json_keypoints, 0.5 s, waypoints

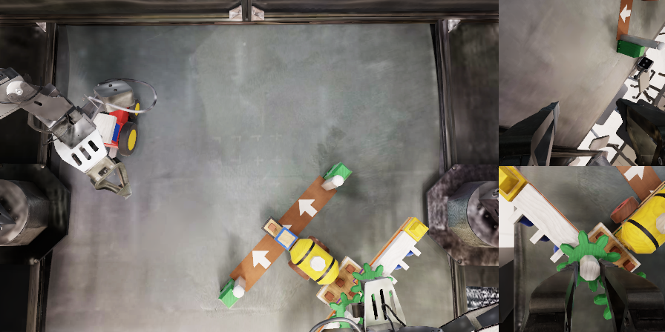R -173 -180 149, -3 25 -97, 99 12 0, 19. L 52 218 180, -47 -39 -79, -51 -61 60, 63. Camera -6 -8 861, 12 1 -99, 0 -100 -1
{"right": {"points": [-169.7, -210.0, 265.6, -192.9, -182.2, 149.5, -153.7, -177.4, 149.5]}, "left": {"points": [109.0, 264.0, 275.3, 31.1, 192.2, 205.2, 73.8, 243.2, 155.1]}}

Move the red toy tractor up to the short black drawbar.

{"right": {"points": [-170.0, -209.3, 259.0, -182.3, -181.8, 142.5, -162.5, -179.4, 142.6]}, "left": {"points": [172.2, 264.4, 274.3, 118.5, 213.5, 170.9, 146.4, 290.3, 152.5]}}
